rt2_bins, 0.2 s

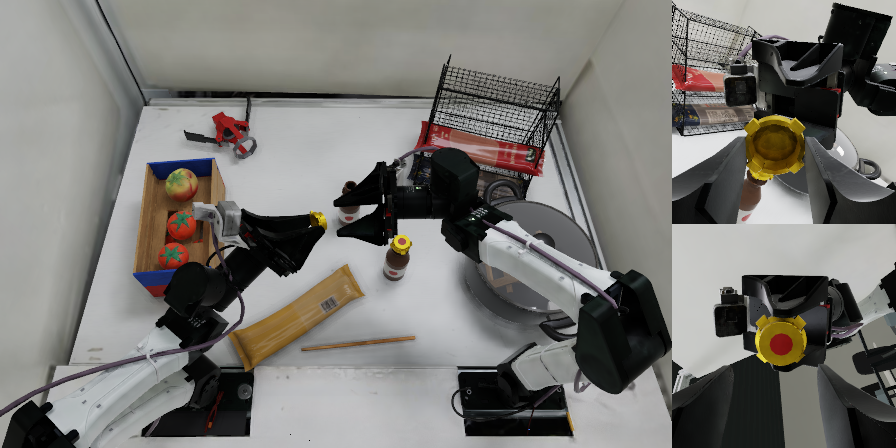R 229 29 298, 5 99 -12, -44 -9 -89, 54. L 210 85 300, 62 -71 34, -77 -46 45, 38. Camera -155 46 951, 49 -1 -87, 0 -100 1

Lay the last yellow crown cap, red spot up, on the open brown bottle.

0 126 132 127 129 128 128 96 128 128 128 128 128 128 161
